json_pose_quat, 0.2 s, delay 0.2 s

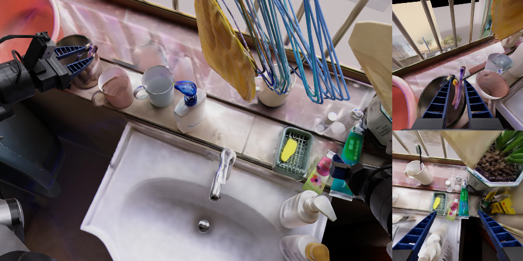R 443 -219 200, 59 8 -81, 16 -99 1, 102. L 476 474 133, 83 -39 -39, -45 -89 -7, 30. Camera 165 34 859, 31 13 -94, 39 -92 0
{"right": {"position": [0.443, -0.219, 0.200], "rotation": [0.019, -0.947, -0.080, -0.311], "gripper": 0.102}, "left": {"position": [0.476, 0.474, 0.133], "rotation": [0.101, 0.805, -0.212, 0.544], "gripper": 0.030}}

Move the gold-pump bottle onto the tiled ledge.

{"left": {"position": [0.468, 0.477, 0.148], "rotation": [0.102, 0.805, -0.212, 0.544], "gripper": 0.032}}
